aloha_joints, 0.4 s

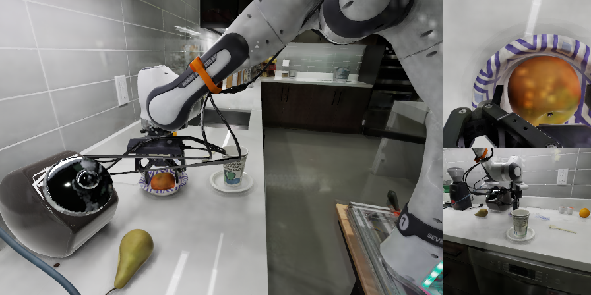R joints -7 39 3 -94 -4 132 71, 689 -43 31, 0 0 -100, 94 33 0, 89. Camera 368 491 422, 22 -89 -40, -97 -26 4
[-0.114, 0.675, 0.058, -1.633, -0.067, 2.307, 1.237, 1.00]

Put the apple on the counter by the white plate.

[-0.113, 0.669, 0.056, -1.646, -0.068, 2.321, 1.238, 1.00]
